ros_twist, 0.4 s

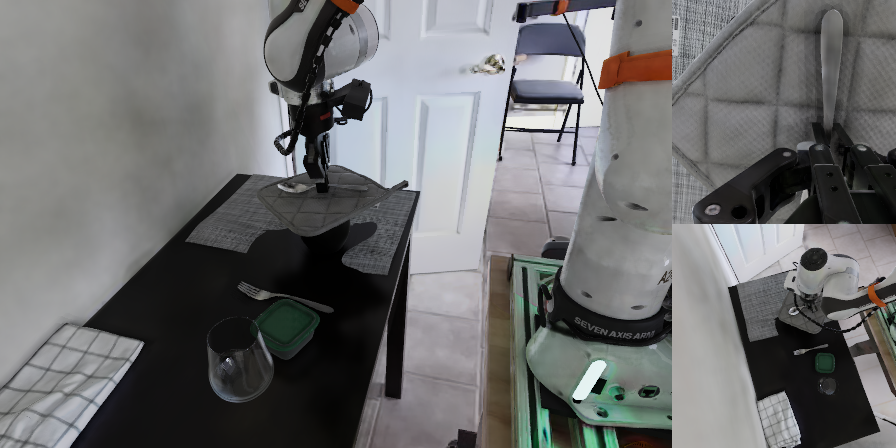R 447 -227 142, -7 -2 -100, -15 99 -1, 6. Camera 178 498 551, 27 -79 -54, -95 -29 -4

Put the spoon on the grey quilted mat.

twist: {linear: {x: 0.000, y: 0.000, z: -0.002}, angular: {x: 0.00, y: 0.00, z: -0.01}}
gripper: {position: 0.030}
